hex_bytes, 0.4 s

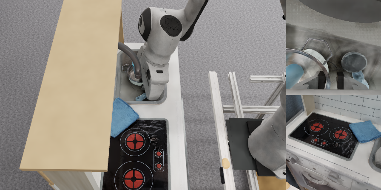R 1 822 589, -29 96 -5, 20 1 -98, 17. Camera 783, 0 84 55, 100 0 0

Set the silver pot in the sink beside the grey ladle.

8007FA7FB800800800C4B
